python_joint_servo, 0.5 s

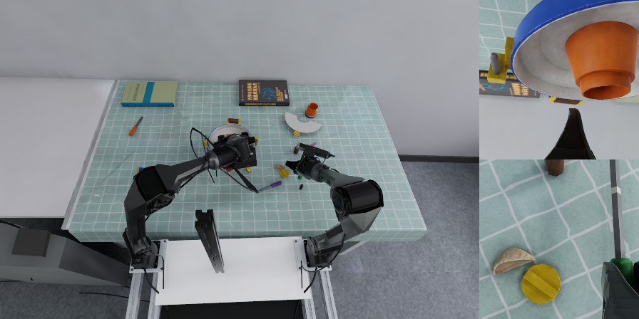R joints 13 90 -37 -40 25 72, 310 -284 61, 41 -19 -89, -40 -92 2, 15. L joints -59 110 -94 47 65 97, 365 3 199, 70 11 -71, -16 99 -1, 58. Camera -194 -8 968, 52 -2 -85, -1 -100 2
right.servo_j([0.228, 1.566, -0.649, -0.705, 0.445, 1.249])
right.gripper.move(0.015)
left.servo_j([-1.033, 1.915, -1.634, 0.814, 1.136, 1.698])
left.gripper.move(0.058)

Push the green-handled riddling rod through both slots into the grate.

right.servo_j([0.438, 1.352, -0.534, -0.750, 0.601, 1.166])
right.gripper.move(0.000)
left.servo_j([-0.970, 1.800, -1.556, 0.635, 1.140, 1.612])
